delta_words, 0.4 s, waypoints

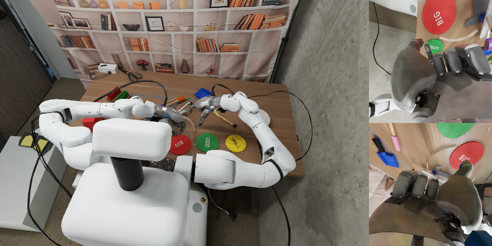R 71 940 759, -8 99 -8, 45 -3 -89, 88, tips -77 -116 230, -75 -221 230, -31 -148 132, -10 -150 128, 9 -157 121. L -36 926 636, -1 97 -24, 69 18 70, 7, tips -53 161 213, -54 177 214, -28 156 122, -8 158 118, 12 163 109. Camera 1106, 0 79 61, 100 0 0

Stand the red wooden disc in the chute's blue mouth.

R left 25 down 58 near 21 tipnear 7 cw 3 tipleft 3 open 6t499502499i499498499 L right 3 down 17 near 27 tipnear 10 ccw 5 tipright 6 open 7t499499500i500501501m500500500
